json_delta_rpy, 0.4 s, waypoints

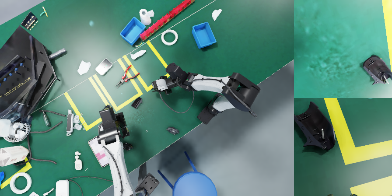R 325 -157 70, 44 69 -57, 87 -49 7, 12. L 325 91 140, 7 -23 -97, 85 -50 17, 71. Camera 240 18 1025, 9 -12 -99, -75 -66 1

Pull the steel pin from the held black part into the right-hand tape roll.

{"right": {"position": {"x": 11.0, "y": 40.5, "z": 3.4}, "rotation": {"roll": 1.5, "pitch": -1.0, "yaw": 7.4}, "grip": 0.11}, "left": {"position": {"x": 17.5, "y": -66.6, "z": -25.5}, "rotation": {"roll": -3.0, "pitch": 5.0, "yaw": 14.2}, "grip": 0.70}}
